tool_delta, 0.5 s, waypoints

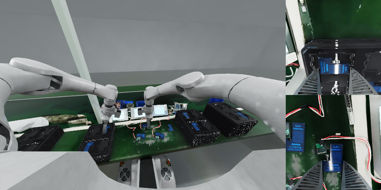R 47 633 537, 0 100 0, -4 0 100, 47. L -319 568 452, -32 95 -6, 17 -1 -98, 71. Base. Camera 654, 0 48 88, 100 0 0

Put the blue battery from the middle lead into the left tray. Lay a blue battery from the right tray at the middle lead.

R502500503500500499494 L502497500501500501495 B500500501
